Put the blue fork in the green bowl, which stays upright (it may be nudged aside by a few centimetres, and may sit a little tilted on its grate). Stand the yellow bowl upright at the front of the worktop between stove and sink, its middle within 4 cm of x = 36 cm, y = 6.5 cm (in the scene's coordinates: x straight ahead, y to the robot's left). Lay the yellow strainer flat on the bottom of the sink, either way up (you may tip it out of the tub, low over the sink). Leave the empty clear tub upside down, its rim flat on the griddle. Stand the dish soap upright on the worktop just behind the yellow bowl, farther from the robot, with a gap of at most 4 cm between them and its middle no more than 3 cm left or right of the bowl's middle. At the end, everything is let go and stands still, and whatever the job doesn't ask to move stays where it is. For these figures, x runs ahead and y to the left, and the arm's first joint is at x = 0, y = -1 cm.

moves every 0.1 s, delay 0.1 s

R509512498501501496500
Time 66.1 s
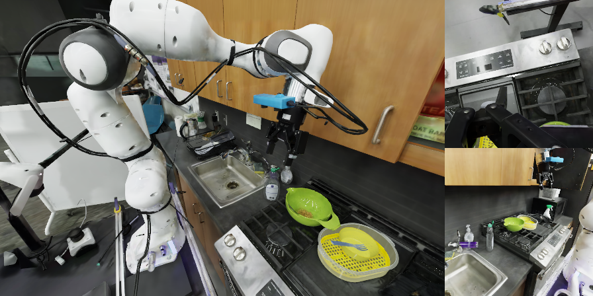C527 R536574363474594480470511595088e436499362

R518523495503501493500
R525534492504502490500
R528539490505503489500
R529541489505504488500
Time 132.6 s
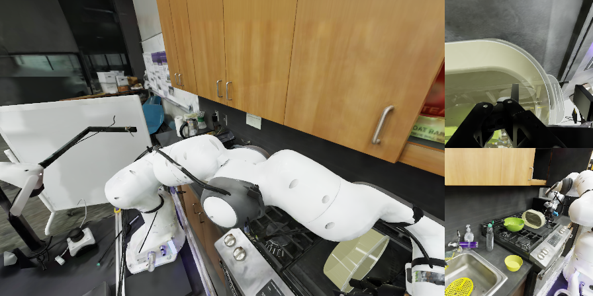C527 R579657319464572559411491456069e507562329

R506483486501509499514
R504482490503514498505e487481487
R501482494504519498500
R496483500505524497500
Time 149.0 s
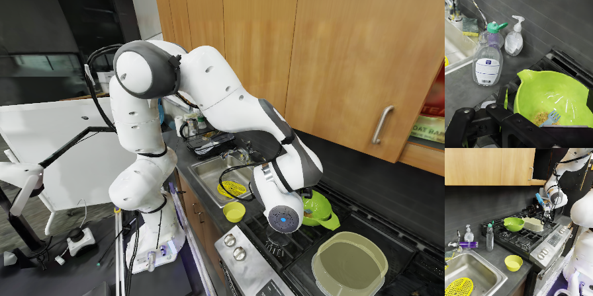C527 R563626395537546581593478469088e465504360

R490510536501505508500
R489512540501505508500
R490511533500504507500
R490512534500504507500
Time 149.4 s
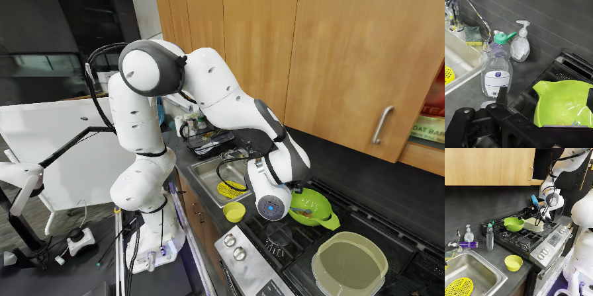C527 R559628406538545581592486464088e464504363

R490512535500504506500
R488514540501504506500
R490513533500503505500
R491516535500502505500
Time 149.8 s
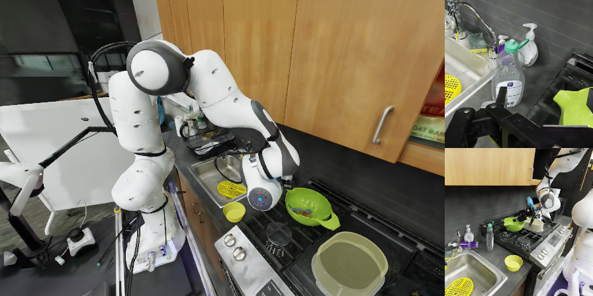C527 R556631416539545580591492460088e464504366

R493519536500502505500
R493522541500502505500
R495521534499501504500
R500526534499500503500
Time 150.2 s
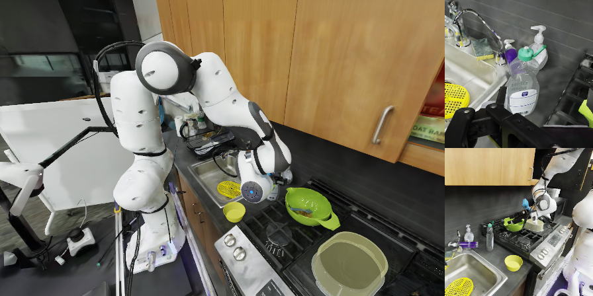C527 R552634426540545580590498456088e465504369

R507527532
R512528531498500501500
R514528530
R514525526
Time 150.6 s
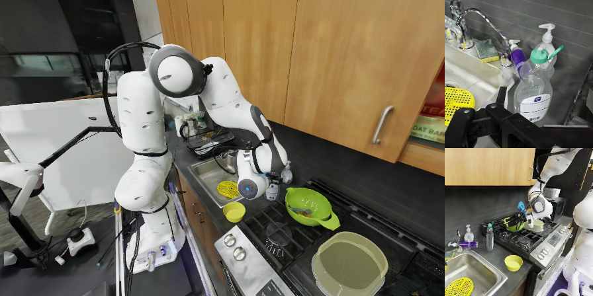C527 R551638434540545580589500455088e470506371

R514522522
R514520519
R514518516
R512517516
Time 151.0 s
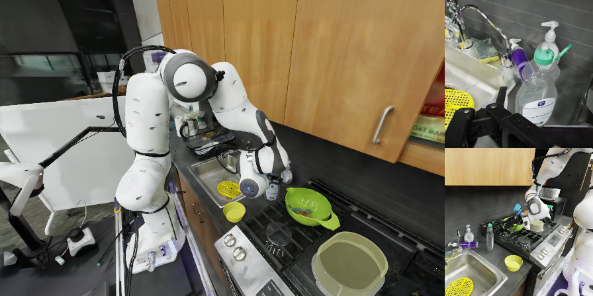C527 R553642439540546579589501455088e475509372

R511516515
R511516515
R511516515
R510515514e517511508
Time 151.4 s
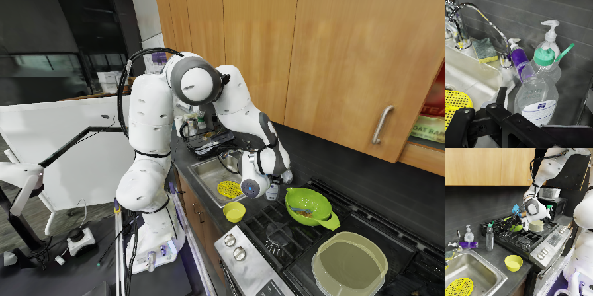C527 R554644441540546579589500455088e478511372

R508513512e514510507
R507511510
R507510507
R508510505
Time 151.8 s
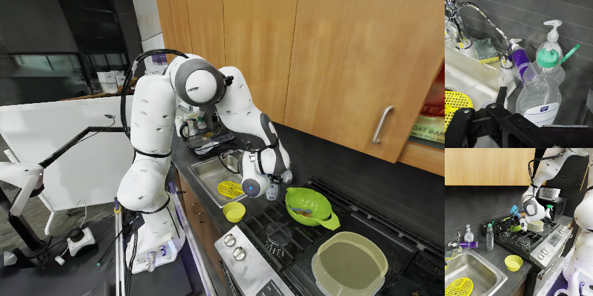C527 R554645443540546580589501455088e480512373

R508510504
R507509504
R505507504
R502504502
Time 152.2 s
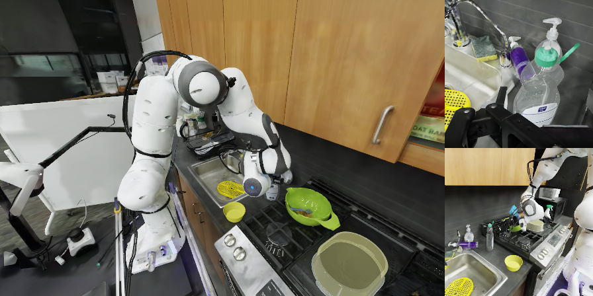C527 R556647444539547579590500456088e481513374

hold
hold
R499498499
R499497499
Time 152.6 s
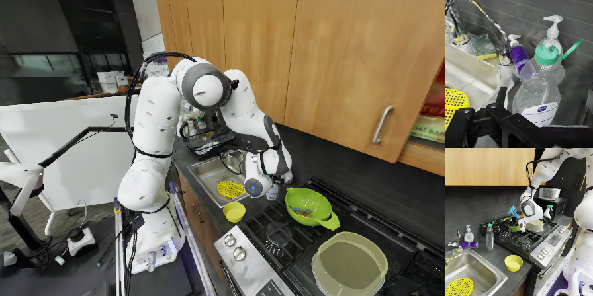C527 R557648444539547579590499456088e483514374

R499497499
R499497499
R499497499
R499497499
R499497499
R499497499
R499498499
R499499499
R498499499
R498500499
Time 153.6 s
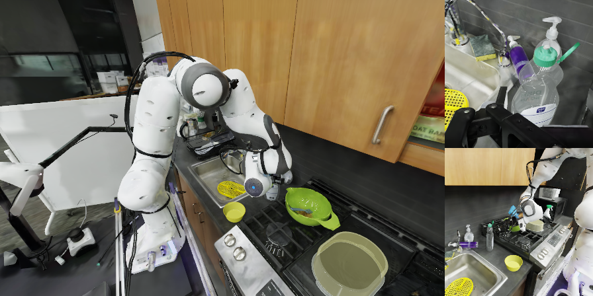C527 R557648444539547579590499456088e482513374

R498500500
R498500500
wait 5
R505506510
R511512519
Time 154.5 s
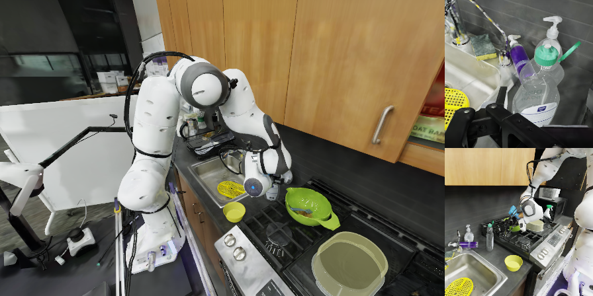C527 R556648444539547579590499456088e482513374

R511512519
R514517524
R516521524
R517522524
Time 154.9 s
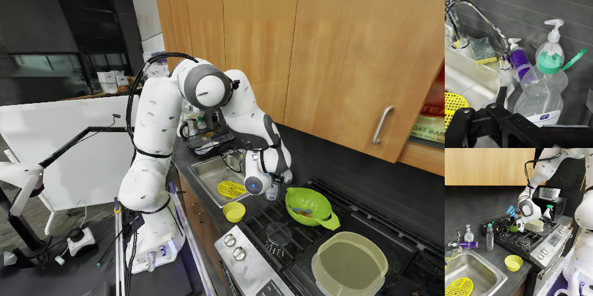C527 R558648448540547579589500455088e484515376

R516522521
R515521519
R514519516
R513517515
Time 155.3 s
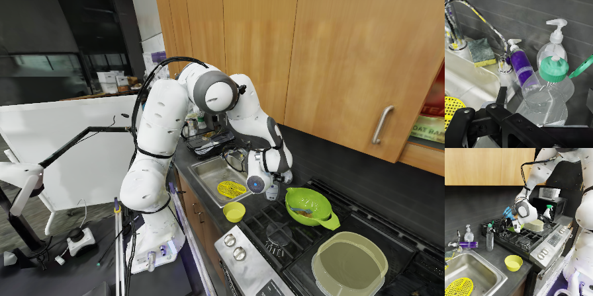C527 R560651453539547579589500455088e487518378

R512516514
R511516513
R511515513
R511515513
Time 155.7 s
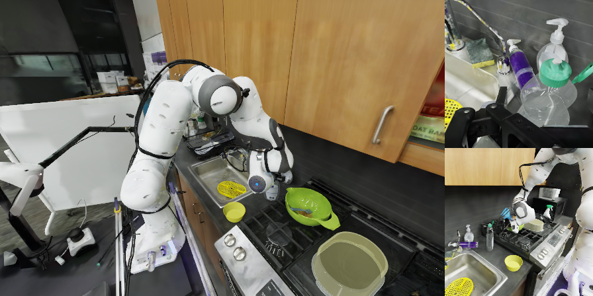C527 R562653455539547579589500455088e490520379

R509514511
R508513509
R507512507
R506511505
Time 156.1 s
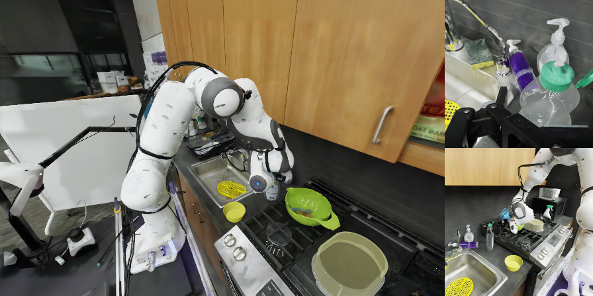C527 R563654457539547579589501455088e491521380

R506510505
R506510505
R505509505
R503507504
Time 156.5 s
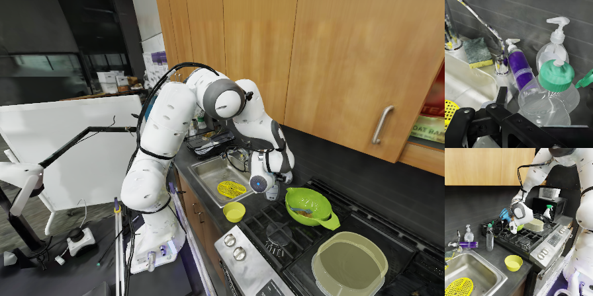C527 R564655458539547579590500456088e492522380

R502504502
hold
R500498499
R500497499
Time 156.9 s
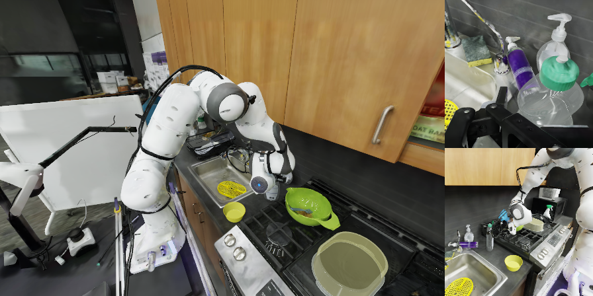C527 R565657459539547579590499456088e494524380

R499497499
R499497499
R499497498
R499497498
R499497498
R499497498
R499497498
R499498498
R498498498
R498499499
R498500499
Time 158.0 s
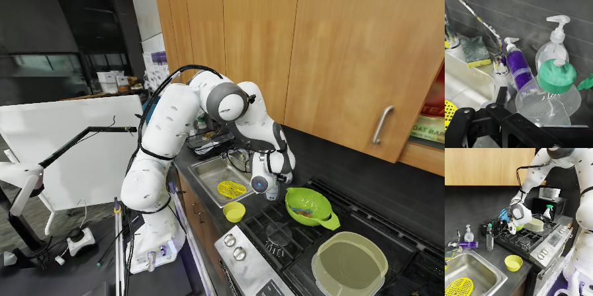C527 R565657459539547579590499456088e494524380

R498500499
hold
hold
hold
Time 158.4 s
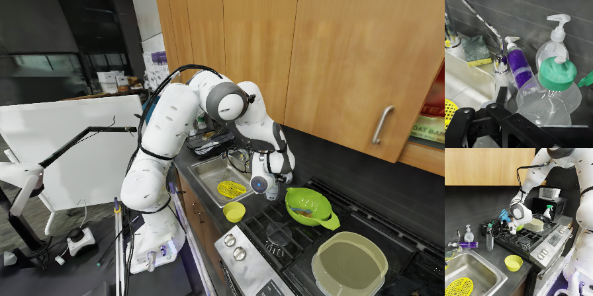C527 R565657458539548579590499456088e493524380

hold
hold
R500499501501500501460
R500500501501500501460
R500500501501500501460
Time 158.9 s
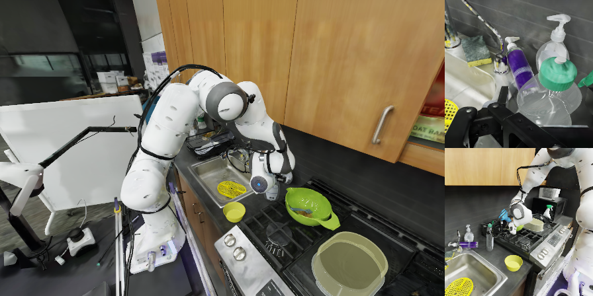C527 R565657458539547579590499456080e493524380

R500500501501500501460
R500500501501500501460
R500500501501500500460
R500500501501500500460
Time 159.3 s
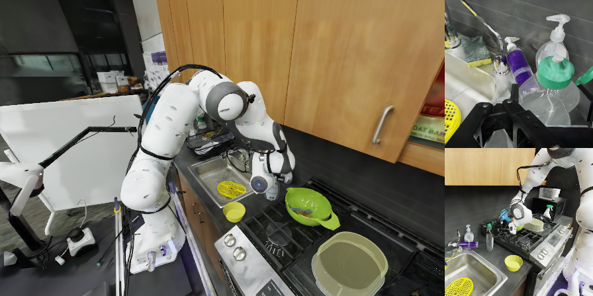C527 R565657458539547579590500455064e493524380

R500500501501500500460
hold
hold
hold
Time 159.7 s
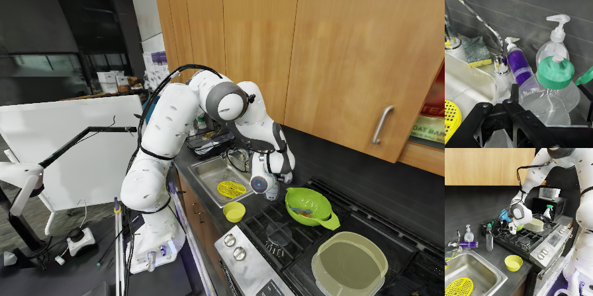C527 R564657458539547579589500455064e493524380

hold
R492490498500499500490
R484479495
R471479489499494500490
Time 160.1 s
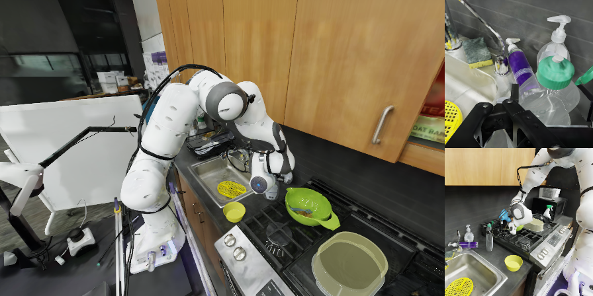C527 R564656458539547579590500456064e493523379

R461480482499490500490
R455484477499487500490
R466488481500491500490
R465491480500491499490
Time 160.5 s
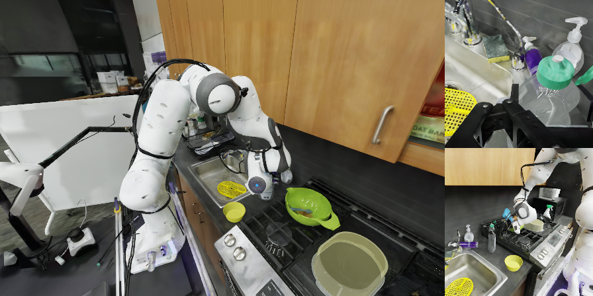C527 R554653455531547582593501464064e488518377

R462493481500489499490
R459494480500487499490
R468494482500490499490
R474496484500492499490
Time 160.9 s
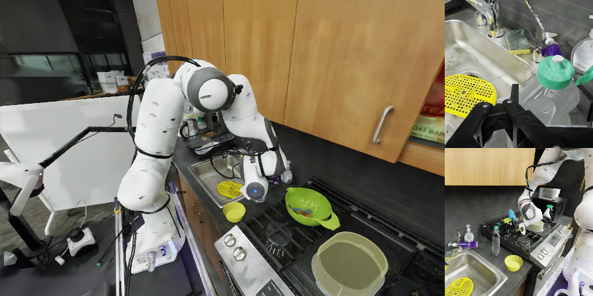C527 R543653450522547586597501475064e485515374

R479499486500494499490
R482501488500495499490
R485501489499495499490
R489500490499496498490
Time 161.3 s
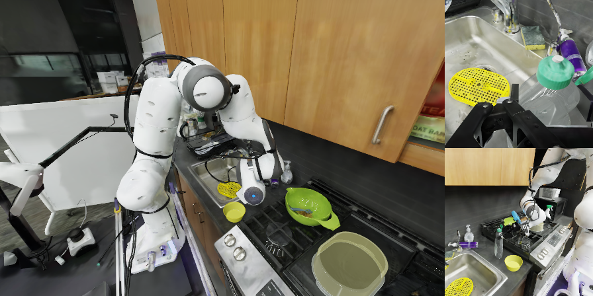C527 R536654446516547587598502481064e484514373

R494501492500497497490
R497502493500498497490
R498503493500499497490
R499506493500499497490
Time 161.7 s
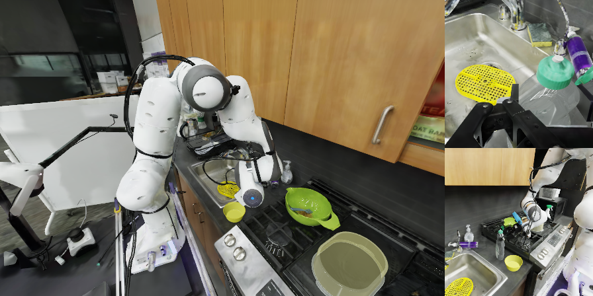C527 R533655445514547587598503483064e484514373

R499507494500499497490
R501507495500499497490
R502506496500499497490
R503505496500499497490
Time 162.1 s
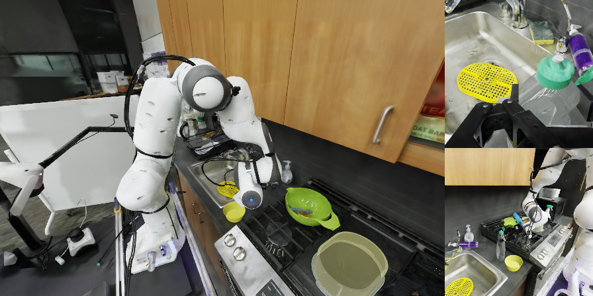C527 R531656444514547587599503483064e484514372

R504504497500499497490
R504503497500499497490
R505503497500499497490
R504503497
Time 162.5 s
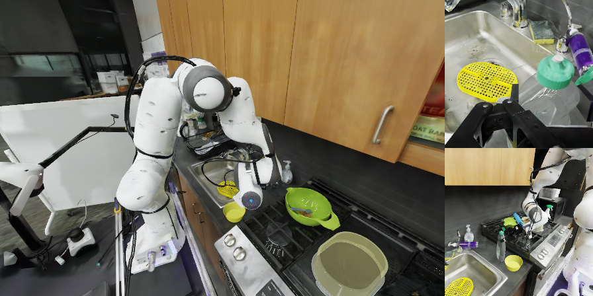C527 R531656444514547587599502483064e484515372

R503502499
R503502500
R502502501
R502502501
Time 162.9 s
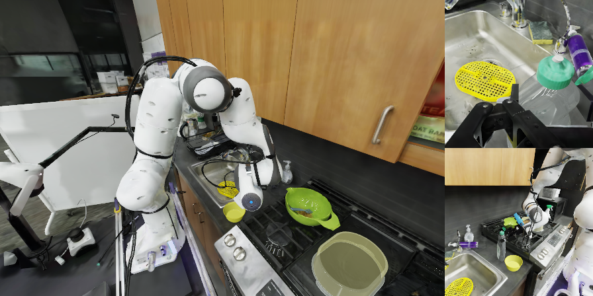C527 R532656443514547587599500484064e485515372

R502502501
R501502500
hold
hold
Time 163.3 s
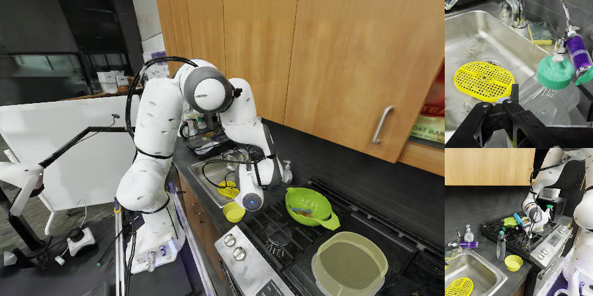C527 R532656443514546587599500484064e485515372

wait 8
R500502499499500500524
R500501499499500500524
R499501499499500500524
R499500500500500500517
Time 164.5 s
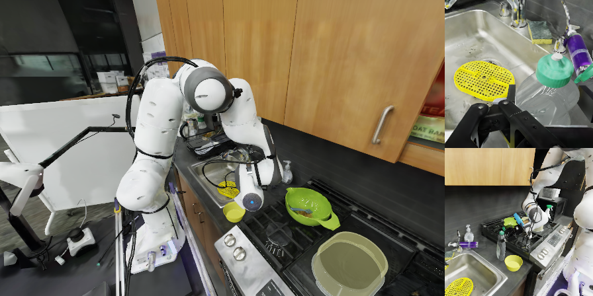C527 R532657443514547587599500484075e485515372

R498493492500500500508
R497487484
R496478474
R493469466
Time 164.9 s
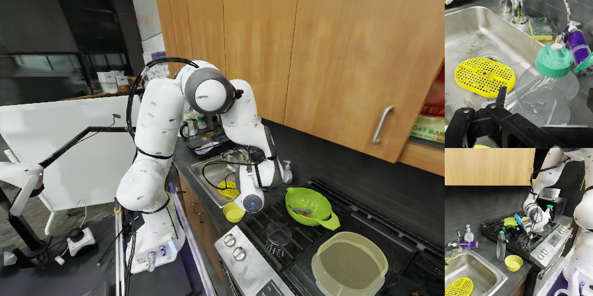C527 R532658441513548587599500485088e485515371

R491455464
R488445464503502500500
R487444471503502501500
R486447477502502501500
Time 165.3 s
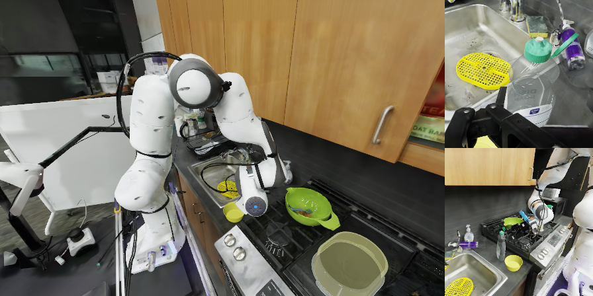C527 R533652431514549586599499485088e479511368

R485460486
R486471494
R487481498503501502500
R488486499503500502500
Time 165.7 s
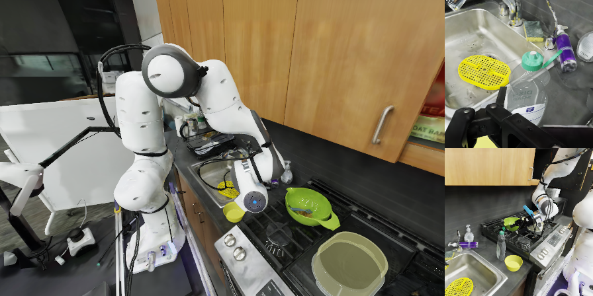C527 R532643426515549586599498484088e468505368

R490488500504500502500
R491488500504501502500
R494489499503501501500
R496492498
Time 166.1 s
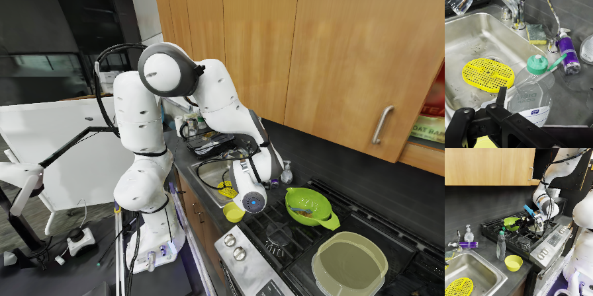C527 R530642426514548587599500484088e467505368

R498494499
R499497500
hold
hold
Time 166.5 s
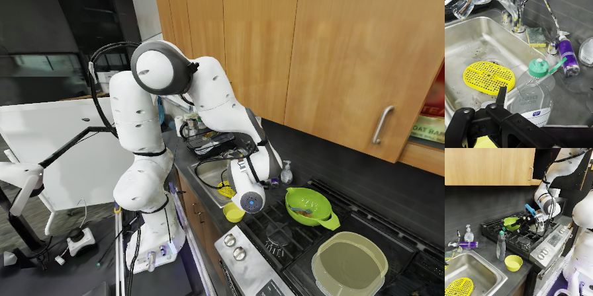C527 R529640426514547587599500484088e464504367

R500502501
R500502501
R500502501
R501502501
R501502501
R501502501
R501502501
R501502500
R501502500
R502502500
R502502500
R502501500
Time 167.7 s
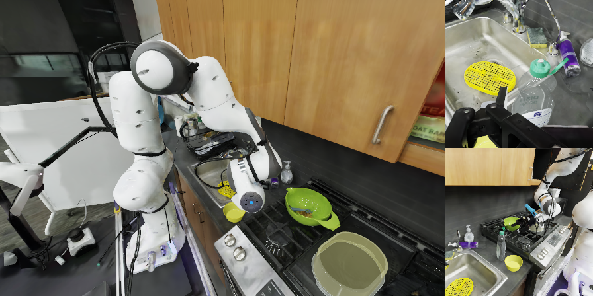C527 R529640426514547587599500484088e464504367

R502501500
R502500500
R502500501
hold
hold
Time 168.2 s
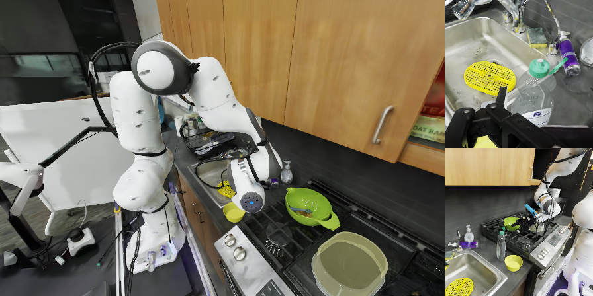C527 R529640426514547587599500484088e464504367

hold
hold
hold
hold
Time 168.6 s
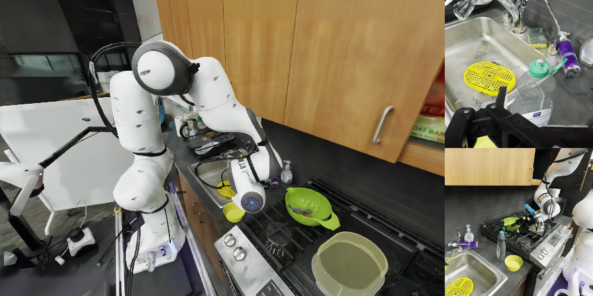C527 R529640426514547587599500484088e465504367

hold
hold
hold
hold
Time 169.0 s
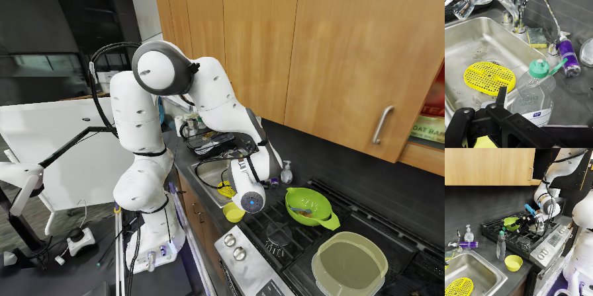C527 R529640426514547587599500484088e465504367

hold
hold
hold
hold
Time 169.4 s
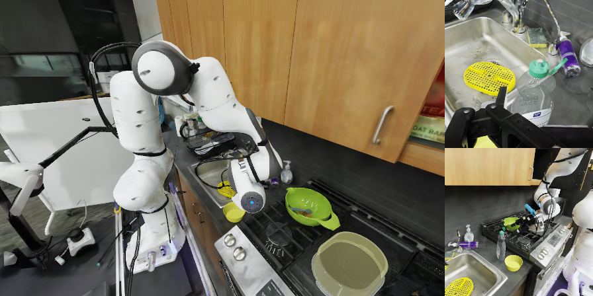C527 R529640426514547587599500484088e465504367

done
